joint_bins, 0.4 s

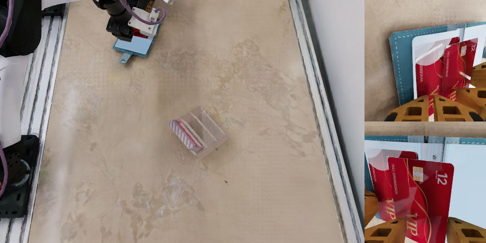R joints 59 129 98 -41 -3 76, 251 130 26, 12 28 -95, -28 -91 -31, 34. L joints -1 114 63 -54 42 20, 279 190 23, -20 -66 -73, -22 -70 68, 0. Camera 382 -537 753, 2 44 -90, 100 -3 1

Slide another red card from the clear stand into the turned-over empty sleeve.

126 128 128 132 129 128 92 128 128 128 128 128 128 0
